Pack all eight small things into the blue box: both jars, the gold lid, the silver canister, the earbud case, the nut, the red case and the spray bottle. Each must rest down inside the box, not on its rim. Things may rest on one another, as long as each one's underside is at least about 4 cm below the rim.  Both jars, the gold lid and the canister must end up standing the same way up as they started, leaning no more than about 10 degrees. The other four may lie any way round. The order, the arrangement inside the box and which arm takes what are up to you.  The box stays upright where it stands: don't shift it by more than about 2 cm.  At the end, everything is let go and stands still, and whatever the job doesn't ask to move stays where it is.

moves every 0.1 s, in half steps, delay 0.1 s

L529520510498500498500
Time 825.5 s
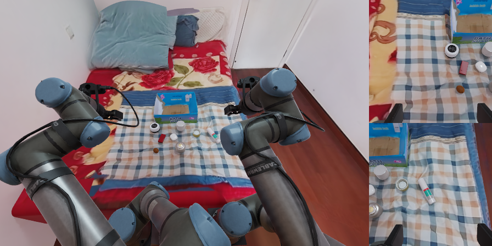C549 R562629377498587549600500504087 L419626371497587549600501504087

L556540517496500497500
L593576528492500497500
L604594534490500499500
L612612537490500499500
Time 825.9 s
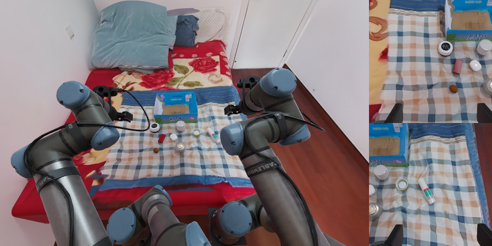C549 R562629377498587549600500504087 L432637375498589546600500504087

L608616534492500501500
L605620532492500501500
L603622532492502501500
L599624531490502499500
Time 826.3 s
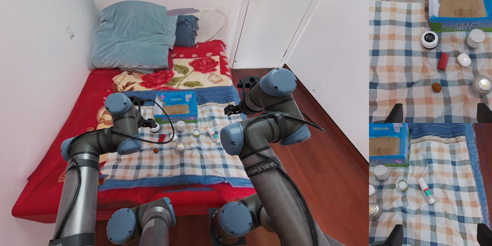C549 R562629377498587549600500504087 L451658381498591541600501504087

L599628531492502499500
L597628531492500499500
L597628529492500499500
L597628529492500499500
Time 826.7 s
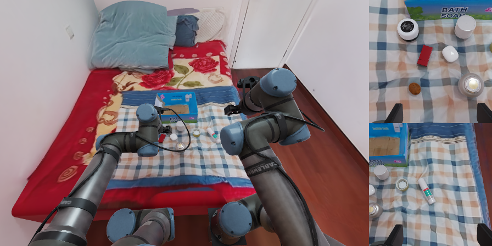C549 R562629377498587549600500504087 L469681387499593537600500503087

L597630529492500501500
L591620528492500501500
L585612525492500501500
L566580523
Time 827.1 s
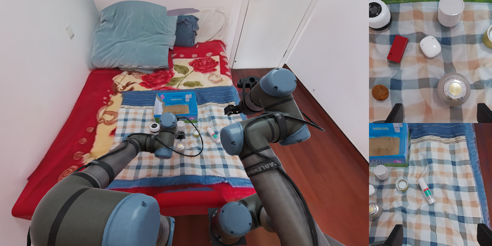C549 R562629377498587549600500504087 L485703392499595532600500503087

L548560516496500499500
L523526509
L510512503
hold
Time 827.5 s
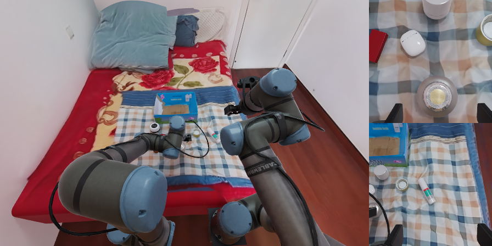C549 R562629377498587549600500504087 L491710394499595530600500503087

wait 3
L501536508
L500572516
L500604516
L499604510
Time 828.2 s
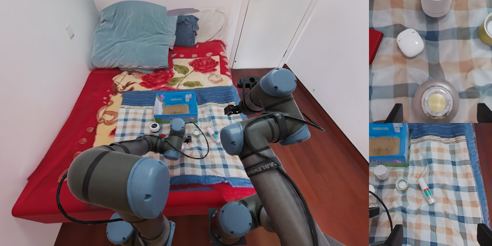C549 R562629377498587549600500504087 L491720396499595531600500503087

L500578502
L498550500
L498518500500500500460
L498510500500500500460
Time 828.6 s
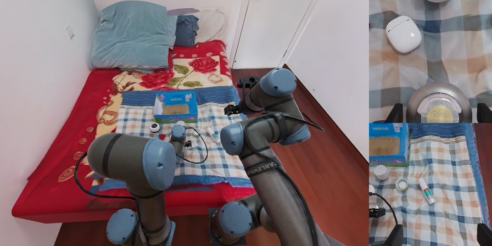C549 R562629377498587549600500504087 L491731396499595530600500503086

L500480502500500500460
L499458504500500500460
L501412538500500500460
L503386573500500500460
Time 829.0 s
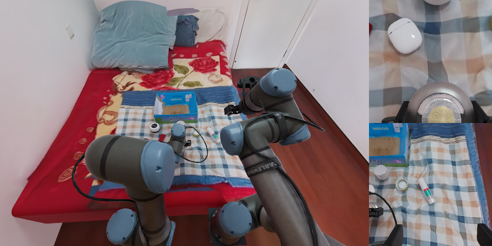C549 R562629377498587549600500504087 L491725397499595530600500503072

L505378616
L505392628
L507410646
L507422650
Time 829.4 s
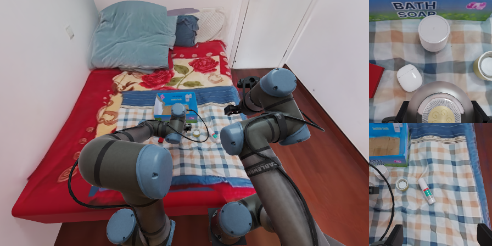C549 R562629377498587549600500504087 L493704419499595530600500503072

L507438658
L505450660
L507470664
L506484668
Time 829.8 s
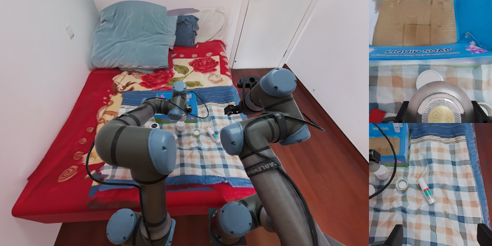C549 R562629377498587549600500504087 L494694448499595530600500503072

L508510668
L506526666
L505556658
L506572652
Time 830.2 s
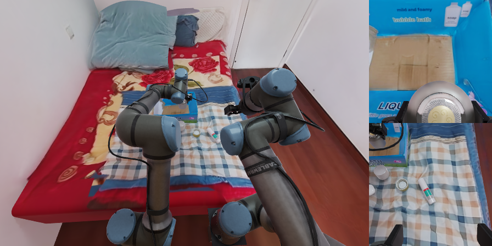C549 R562629377498587549600500504087 L496697478499595531600500503072

L505596632
L505602616
L502588579
L501568555
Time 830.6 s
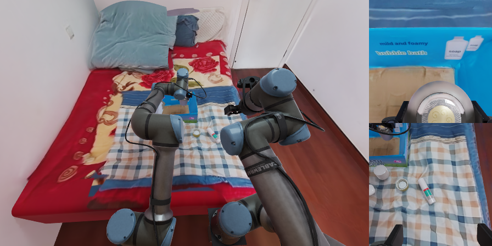C549 R562629377498587549600500504087 L497714500499595530600500503072

L499536522
L499518510
hold
hold
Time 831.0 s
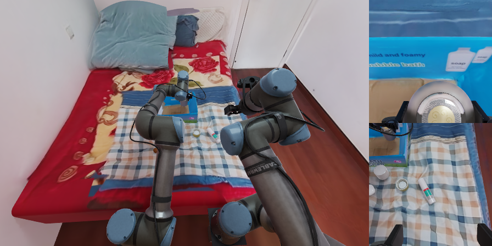C549 R562629377498587549600500504087 L497718503499595530600500503072

hold
L498524500
L498546500
L498560500
L500556500
L500538500
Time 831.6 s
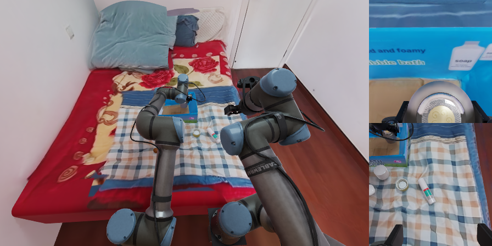C549 R562629377498587549600500504087 L496726503499595530600500503072

L500524500
L500510500500500500514
L500506500500500500508
L500480500500500500508
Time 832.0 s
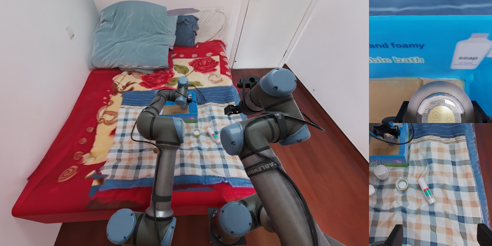C549 R562629377498587549600500504087 L496729503499595530600500503077

L500458500
L498412484
L496378467
L492380422498500500506
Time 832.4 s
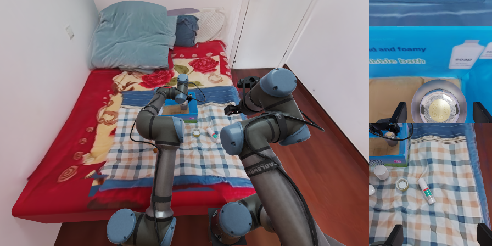C549 R562629377498587549600500504087 L496717500499595530600500503080

L488402392494500499506
L486440361492500501505
L485456357
L485488351494500499500
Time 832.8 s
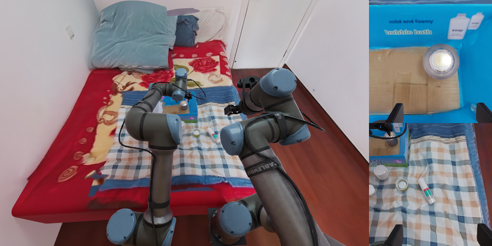C549 R562629377498587549600500504087 L493705478499597526600501503085

L488500349494500499500
L488520361494500499500
L486528375496500501500
L493530412
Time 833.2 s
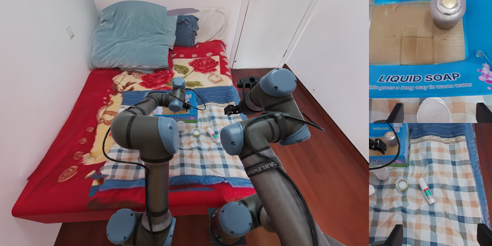C549 R562629377498587549600500504087 L491708453499597522600500503085

L496526437
L500512472
L500504488
L502496500
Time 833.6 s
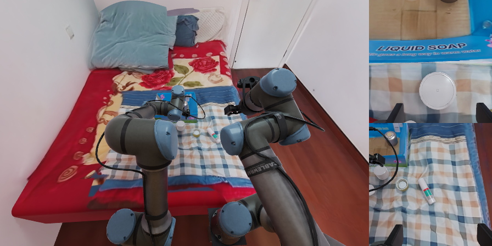C549 R562629377498587549600500504087 L490711445499598522600501503085

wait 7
R481524524 L499538508498500500500
R462548545498500500500 L500578516
R438590575496500501500 L500614516
R431610584494500501500 L498616512
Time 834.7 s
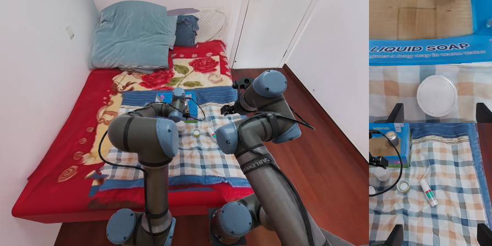C549 R557636384498588548600500504087 L491721447499598522600501503085

R428630589494500499500 L498588502
R429630583494500499500 L498558500
R433636580 L498526498498500500460
R435636578494500501500 L498516498498500500460
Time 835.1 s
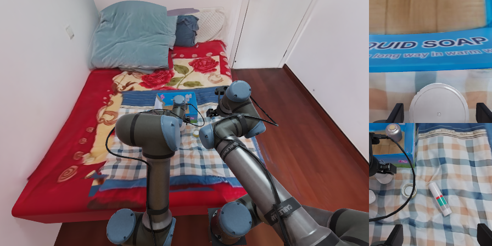C549 R545656398498589546600500504087 L491732448499598521600501503084

R436640576 L498486498498500500460
R436640576494500499500 L496462499500500500460
R436642572 L498408500500500500460
R440642575494502499500 L498370502500500500460
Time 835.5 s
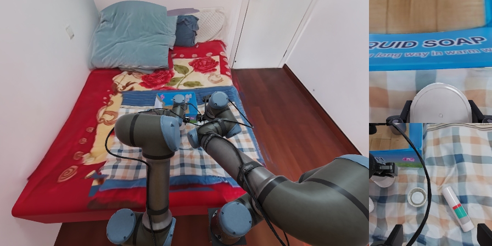C549 R532684413498590543600500504087 L490727447499598521600501503065

R442634571 L498344502
R443626569494500499500 L498346500
R455594551 L482376528502500498490
R467570538 L468404558
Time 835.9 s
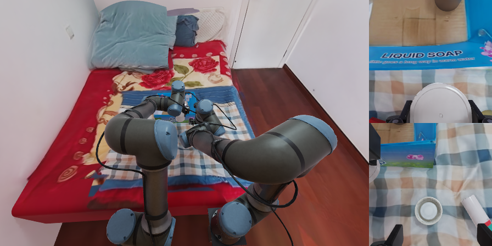C549 R523707425499592540600500504087 L490700448499598521600501503065

R484532518 L442458605506500499490
R491514509 L431490628506500501490
L421532641508500501490
L425546639506500501490
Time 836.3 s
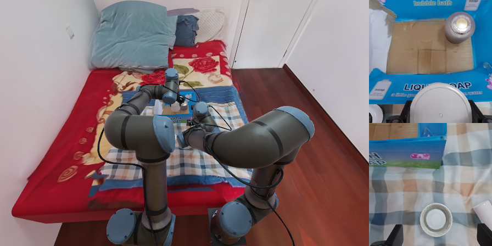C549 R521711427499592540600500504087 L479694469499597525600500503065

L429572630506500501490
L431582628506500499490
L439596609506500499490
L445598598
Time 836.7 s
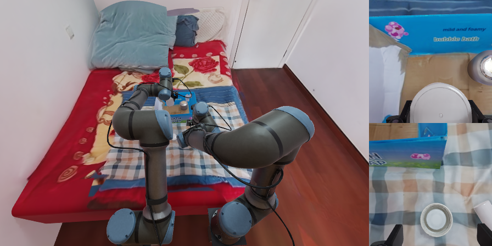C549 R521711427498592540600500504087 L467708492499595530600500503065

L461582566
L472566547
L487536519
L493518509
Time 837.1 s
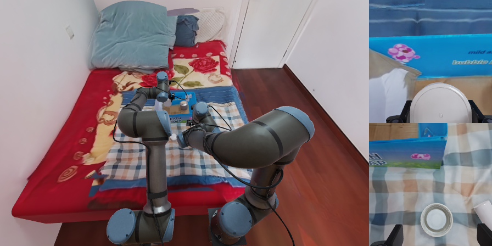C549 R521711427498592540600500504087 L462720502499595530600500503065

L498504500
L498504500
L498504500
L498504500
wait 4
R499526506 L500524500
R499554510498500500500 L500546500
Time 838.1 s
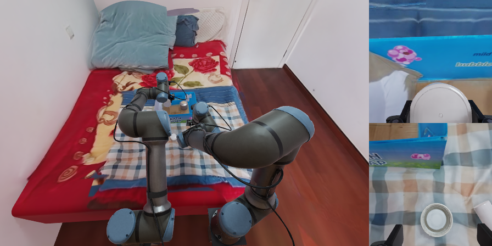C549 R521711428498592540600500504087 L461720502499595530600500503065

R500592516 L500560500
R504610517496500499500 L500554500
R505604511 L500538500
R504586503 L500524498
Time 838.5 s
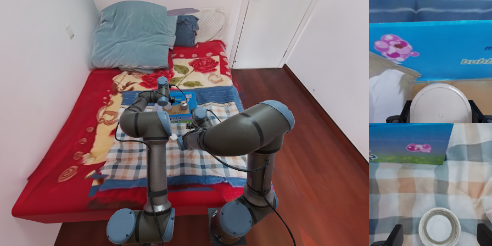C549 R520728431498592539600500503087 L461730502499595530600500503065

R503552496 L500510498500500500514
R503536496 L500504498500500500508
R503516496498500500460 L500474500500500500508
R502512498498500500460 L500448500
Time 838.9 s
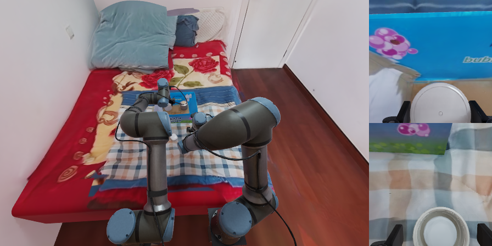C549 R520735431498592539600500503086 L461731502499595530600500503073

R502486498498500500460 L495392491
R502464500500500500460 L492356483
R500500500500500500460 L500500500
R500500500500500500460 L500500500
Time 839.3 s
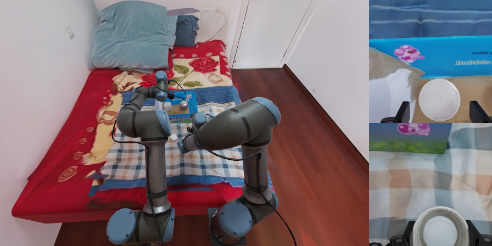C549 R520731431498592539600500503061 L460713500499595530600500503073

R500522498500500500460 L501526504
R502498498 L499452492
R502502498 L500494500
hold
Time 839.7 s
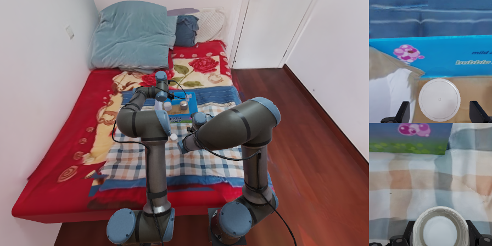C549 R520734431498592539600500503061 L461717501499595530600500503073

hold
R502482498 L499470496
R502462498 L497444494
R497414510 L481418447
R491380523 L466412407
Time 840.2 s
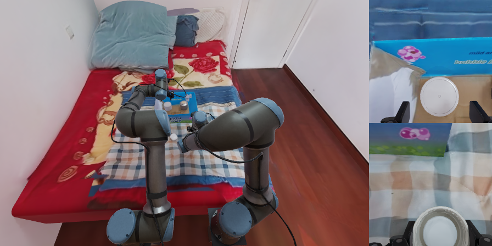C549 R520729431498592538600500503061 L460710499499595530600500503073

R477360551498500500490 L448434358500500500514
R471366571496500499490 L445462350502500500514
R459384597494500499490 L440498339500500500513
R456396605494500499490 L442510341
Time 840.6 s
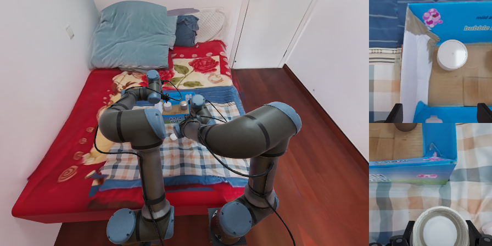C549 R515704442499593537600500503061 L450702472499595530600500503087

R448428622494500499490 L445530352
R445452630492500501490 L449538362
R444504634492500501490 L463538398
R447540630492500501490 L473532426
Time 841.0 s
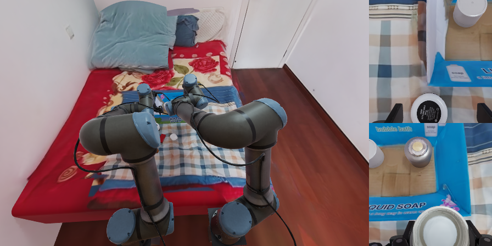C549 R505694466498594533600501503061 L441708447499595530600500503087

R456582605494500499490 L488516468
R464596586 L494506485
R479586552
R485566536
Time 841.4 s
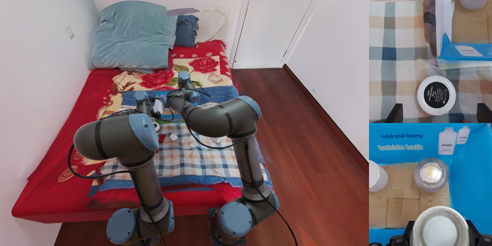C549 R498709482499595531600500503061 L439710443499595530600500503087

R494532513
R497516508
hold
hold
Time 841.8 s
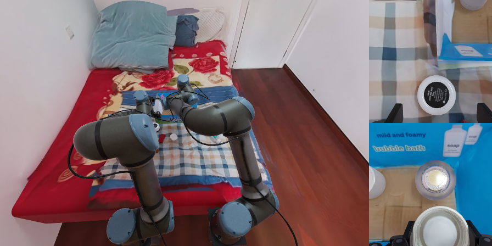C549 R498713484499595531600500503061 L439710443499595530600500503087

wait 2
R502536500 L501530504502500500500
R502570500 L501558508
R500594500 L500600512
R500592498 L502616514
R500564498 L503610508
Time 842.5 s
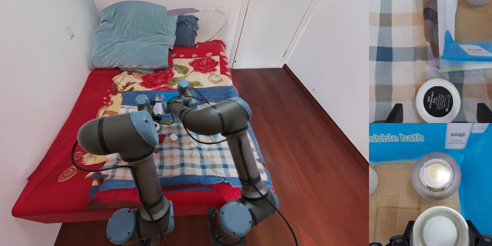C549 R498726484499595531600500503061 L439724445499595531600500503087

R500540498 L504590503
R500514500498500500514 L502556498
R500510500498500500508 L502538498
R500480500500500500508 L502516498500500502460
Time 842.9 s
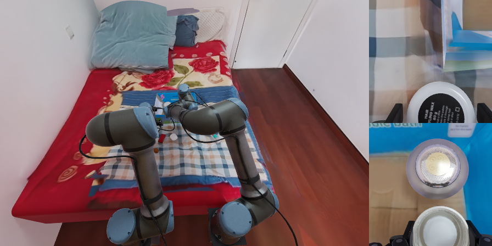C549 R498731484499595530600500503067 L439735446499595531600500503087

R500454500 L503512496500500502460
R505406495500498500500 L502484498500500500460
R507374491 L501460496500500500460
R533368460500490500487 L502404498500500500460
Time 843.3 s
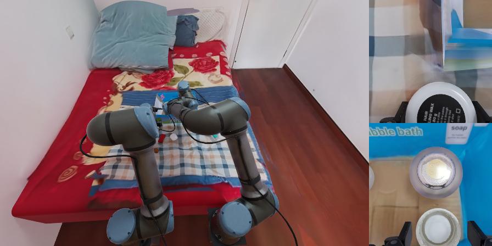C549 R498719483499596529600500504069 L440733445499595531600500503074

R557386435502486500487 L500364502500498500460
R588426401502478500488 L502340502
R595450393502478500500 L502344502
R602480382500474500500 L520366533
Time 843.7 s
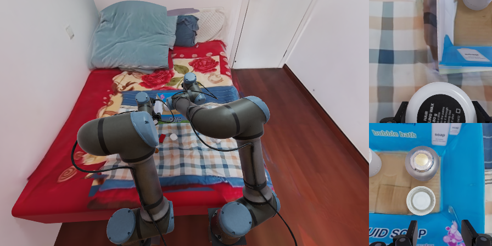C549 R511704468496595530599500515056 L439708445499595531600500503074

R602488382500474500500 L540386568
R604502381500474500500 L568438610
R604508383502476500500 L578478627
R602516382502476500500 L580542629
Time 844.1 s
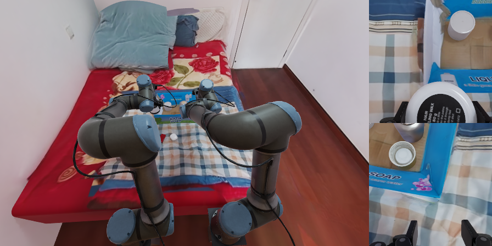C549 R530704447491596528595500530056 L449693461499595531600500503074

R602520382502474500500 L573580619
R595520389500476500500 L557618590
R588520399500478500500 L547624575
R564514426500484502500 L529604544
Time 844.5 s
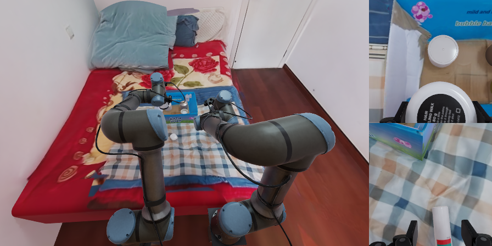C549 R547708427487596527590500544056 L460710480499595531600500503074

R547510446502488500500 L520580531
R523502475 L509540511
R510500487 L505520507
hold
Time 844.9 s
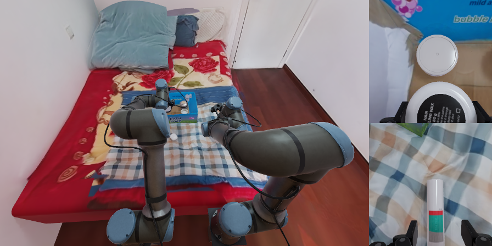C549 R553709420485595526587500549056 L462720483499595531600500503074

hold
L502504500
L502504500
hold
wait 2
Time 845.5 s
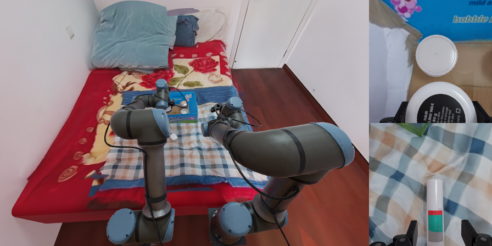C549 R553709420485595527587500549056 L462720483499595531600500503074

hold
R497526504 L500526500
R495552505 L500554500
R493588509 L500574500
R493602509 L500572498
R495596507 L500550498
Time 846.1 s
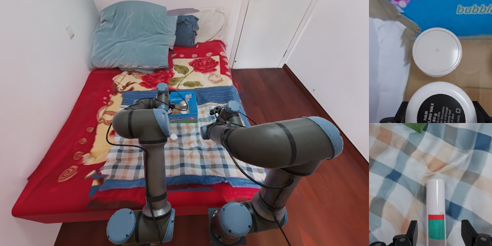C549 R552721422485595527587500549056 L462730484499595531600500503074

R498578502 L501530496
R500550500 L500512498500502500514
R500538498 L500508498500502500508
R500522500 L500478498500500500508
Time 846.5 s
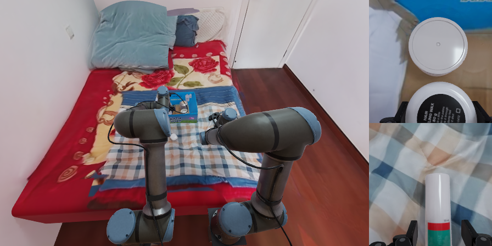C549 R552732422485595527587500549056 L462734484499595531600500503080

R500518498 L500448498
R500510498498500500460 L495392493
R500508498498500500460 L491354493500502500500
R500482500498500500460 L463342471500506500500
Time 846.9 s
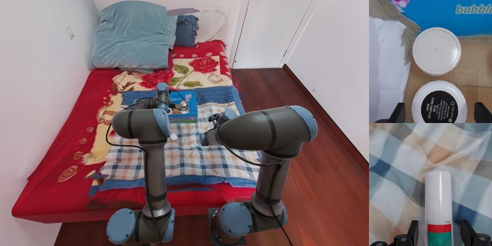C549 R552734422485595527587500549037 L462719483499595531600500503082

R500458502500500500463 L438356451500510500500
R479410521500504500466 L403394421500516500500
R460382541500508500467 L389424407500518500500
R433366568500514502467 L373462393500520500500
